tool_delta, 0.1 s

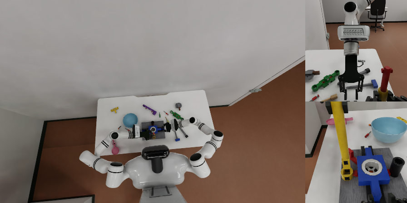R 92 1291 225, -70 71 -6, -8 0 100, 30. L -10 1161 150, 86 50 8, 8 1 -100, 17. Camera 1396, -1 93 36, 100 1 0

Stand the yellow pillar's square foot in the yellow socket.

R500500500500500500501 L499501502500500500483
